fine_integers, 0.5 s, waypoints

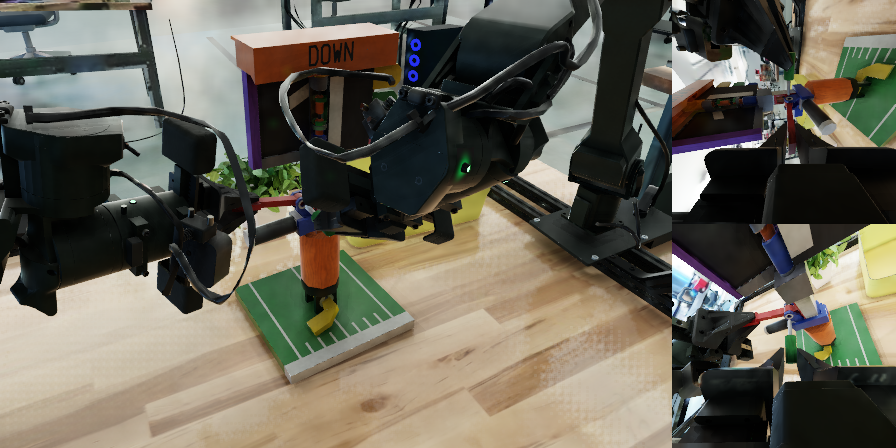R -21 -10 179, 64 44 -63, 6 -85 -53, 12. L 38 55 190, 34 -92 -21, 0 22 -98, 7. Camera -391 168 452, 75 -37 -55, -45 -89 0
-2106,-991,17893,-24286,1797,-8988,1232,3768,5544,18991,-3143,22347,-17823,688

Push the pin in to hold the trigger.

-1905,-941,17833,-24429,1754,-8798,0,3695,5533,18930,-3210,22404,-17858,0
